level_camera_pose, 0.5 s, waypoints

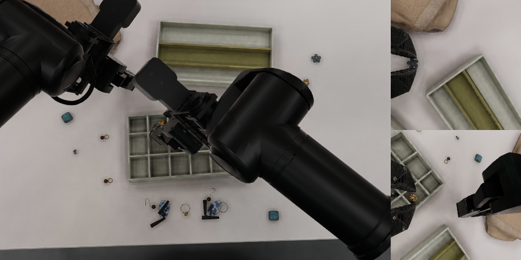R -57 892 259, -37 88 29, 61 0 79, 21. L -134 922 362, 20 94 26, 80 0 -61, 17. Camera 943, 0 97 26, 100 0 0
R486723315463588529561500579021 L466730340520594526580500439017

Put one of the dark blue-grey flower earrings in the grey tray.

R486717314464589528561500579022 L466722341521594528580500440008
